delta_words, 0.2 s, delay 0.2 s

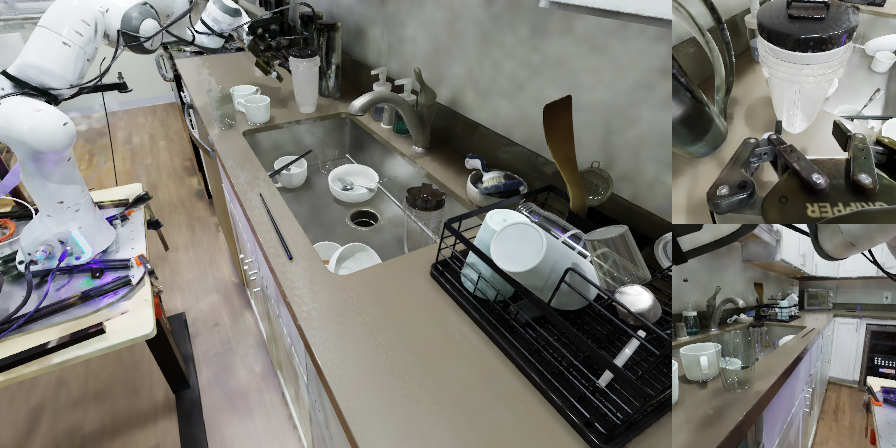R -170 391 1317, 68 57 -46, -57 1 -82, 66. Camera 499, 0 62 78, 100 0 0

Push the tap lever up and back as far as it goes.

R left 17 up 31 near 76 tipnear 1 ccw 11 close 59
